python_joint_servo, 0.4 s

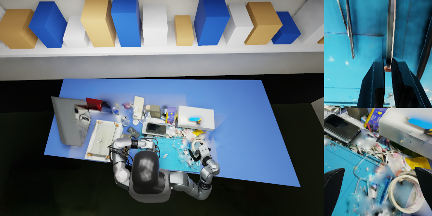R joints 9 -37 -66 -49 15 74 84, 177 -268 204, 73 37 -57, 42 -91 -5, 82. L joints -86 33 -99 -9 23 -7 -66, 191 9 16, 0 -1 -100, 14 99 -1, 8. Camera 18 -40 1157, 41 -2 -91, -1 -100 2
right.servo_j([0.152, -0.640, -1.154, -0.859, 0.267, 1.287, 1.464])
right.gripper.move(0.082)
left.servo_j([-1.508, 0.572, -1.732, -0.150, 0.395, -0.123, -1.144])
left.gripper.move(0.008)

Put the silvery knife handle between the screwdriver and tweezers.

left.servo_j([-1.501, 0.561, -1.745, -0.127, 0.412, -0.140, -1.129])
left.gripper.move(0.030)
